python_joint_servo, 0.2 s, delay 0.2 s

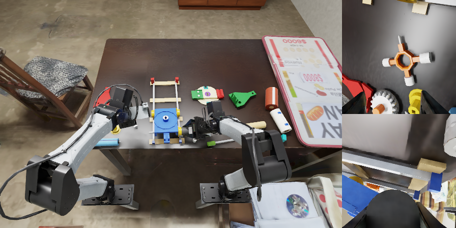R joints 9 87 39 -20 -43 99, 270 -91 64, 17 72 -68, -96 -4 -28, 40. L joints -19 76 55 -39 -8 61, 317 168 139, 52 -2 -86, -84 -22 -50, 52. Camera -98 -2 843, 51 -2 -86, -2 -100 2
right.servo_j([0.164, 1.524, 0.687, -0.342, -0.745, 1.723])
right.gripper.move(0.040)
left.servo_j([-0.327, 1.328, 0.955, -0.674, -0.147, 1.067])
left.gripper.move(0.052)

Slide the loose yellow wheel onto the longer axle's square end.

right.gripper.move(0.000)
left.servo_j([-0.255, 1.399, 0.951, -0.908, -0.445, 1.657])
